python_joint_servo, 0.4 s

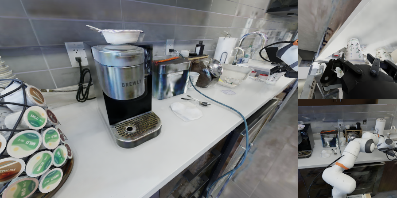R joints -38 53 -17 -76 60 171 -49, 536 -717 85, 47 -55 -69, 76 65 0, 88. Camera 328 606 370, 73 -47 -50, -54 -84 1
arm.servo_j([-0.658, 0.929, -0.290, -1.318, 1.051, 2.986, -0.851])
arm.gripper.move(0.088)

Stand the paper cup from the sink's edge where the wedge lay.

arm.servo_j([-0.648, 1.024, -0.340, -1.196, 1.016, 2.957, -0.754])
